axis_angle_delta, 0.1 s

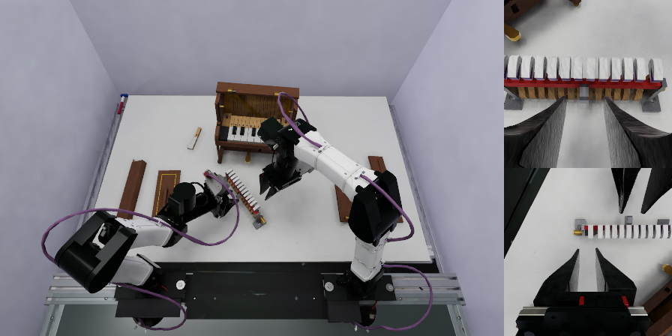R 238 -33 160, -9 13 -99, 82 57 0, 20. L 260 71 92, 56 -79 -24, -82 -58 1, 36. Camera -159 19 971, 51 -1 -86, 1 -100 1

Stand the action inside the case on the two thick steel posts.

right position: 0.0 0.0 0.0; gripper: 2.0
left position: 0.8 -1.0 -0.4; rotation: -0.58 -0.81 -0.04 1.7; gripper: 3.6
